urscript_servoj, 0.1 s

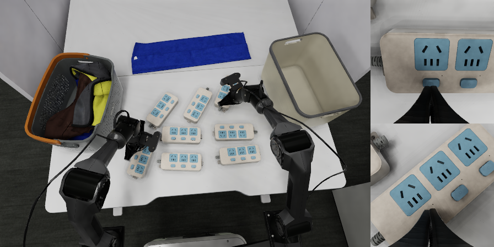R joints 8 131 -95 8 34 -16, 529 -204 42, 40 17 -90, 36 -93 -1, 0. L joints -18 113 -71 5 53 88, 342 203 54, 1 7 -100, -92 38 2, 0. Camera 39 21 1004, 37 -2 -93, -9 -100 -2
servoj([0.1416, 2.2939, -1.6656, 0.1312, 0.5963, -0.2862]) # right
rq_move(255) # right
servoj([-0.3183, 1.9681, -1.2319, 0.0847, 0.9285, 1.5444]) # left
rq_move(255) # left

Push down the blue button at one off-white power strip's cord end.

servoj([0.1424, 2.2217, -1.6657, 0.1240, 0.6076, -0.2831]) # right
servoj([-0.3109, 2.0231, -1.2441, 0.0769, 0.9386, 1.5569]) # left
